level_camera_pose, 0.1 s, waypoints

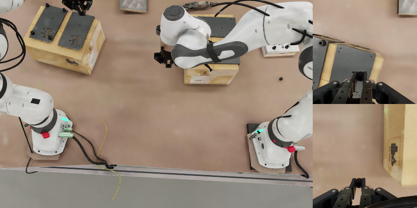R 67 1025 547, 1 100 -1, 100 -1 0, 16. L -336 960 784, -1 100 3, 100 1 -1, 16. Camera 1205, 1 94 33, 100 -1 0
R517756387501600499600499500016 L416740446499600503600501499016

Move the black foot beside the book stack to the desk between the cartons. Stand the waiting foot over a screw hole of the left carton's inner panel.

R509767387500600500600500497000 L413742451501600500600499497000
